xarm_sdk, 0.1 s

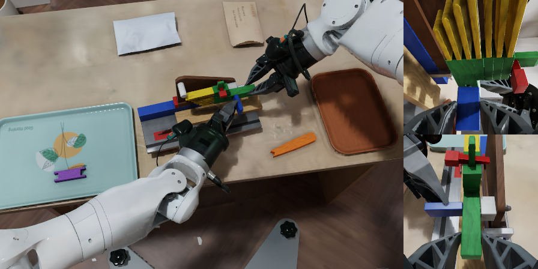R 524 -134 118, -8 70 -71, 99 11 0, 18. L 481 -87 111, 76 -65 -8, 3 -9 100, 21. Camera 87 43 824, 43 -6 -90, -14 -99 0
right.set_servo_cartesian([524.0, -134.3, 118.5, -179.7, -44.8, 96.0])
right.set_gripper_position(192)
left.set_servo_cartesian([481.4, -87.3, 111.3, 94.7, -2.9, 49.1])
left.set_gripper_position(230)

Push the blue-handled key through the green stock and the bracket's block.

right.set_servo_cartesian([524.1, -131.7, 124.6, -179.5, -37.0, 96.5])
right.set_gripper_position(0)
left.set_servo_cartesian([481.9, -87.3, 111.3, 94.7, -2.9, 49.1])
left.set_gripper_position(0)
